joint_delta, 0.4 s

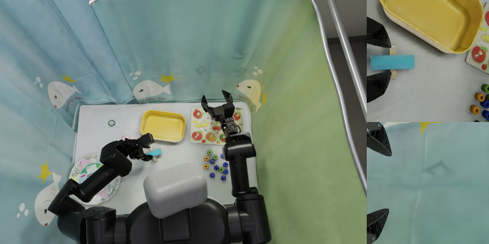R joints -2 -8 0 -120 -8 40 8, 597 -210 248, 95 18 -24, 18 -98 -1, 92. L joints -20 47 -42 -128 -8 69 -59, 358 141 77, 10 -38 -92, -97 -25 1, 44. Camera 55 -34 1325, 34 -1 -94, -9 -100 -2

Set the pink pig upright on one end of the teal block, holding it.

L549558626608575315483501
